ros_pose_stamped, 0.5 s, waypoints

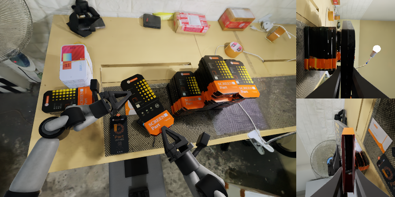R 293 -77 176, 89 38 -26, -24 -10 -97, 16. L 439 35 159, 42 -91 0, 1 1 100, 14. Camera 264 40 583, 34 -17 -93, -12 -98 14
right_pose: {position: {x: 0.2932, y: -0.0765, z: 0.1759}, orientation: {x: -0.660, y: 0.438, z: -0.338, w: 0.508}}
right_gripper: {position: 0.0164}
left_pose: {position: {x: 0.4390, y: 0.0347, z: 0.1587}, orientation: {x: 0.689, y: 0.156, z: 0.151, w: 0.692}}
left_gripper: {position: 0.0142}

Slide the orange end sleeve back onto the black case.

right_pose: {position: {x: 0.2988, y: -0.0748, z: 0.1632}, orientation: {x: -0.616, y: 0.408, z: -0.376, w: 0.559}}
right_gripper: {position: 0.0133}
left_pose: {position: {x: 0.4382, y: 0.0344, z: 0.1585}, orientation: {x: 0.690, y: 0.155, z: 0.150, w: 0.691}}
left_gripper: {position: 0.0000}
